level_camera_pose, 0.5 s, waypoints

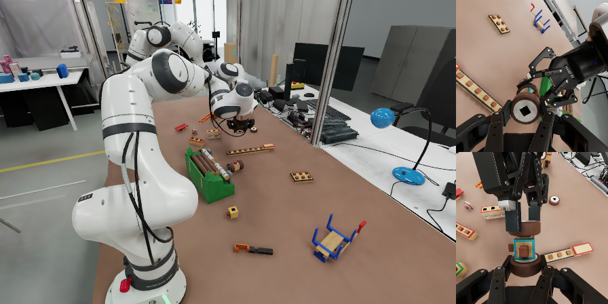R 62 550 1095, 0 81 59, 100 -1 2, 52. L 61 511 1150, 2 59 -81, -50 -69 -52, 52. Camera 716, 0 53 85, 100 0 0
R515638524500581559600499502052 L515628537502559419450431448052

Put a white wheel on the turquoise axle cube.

R514634527499579561600499503011 L513629534506557418451430447011
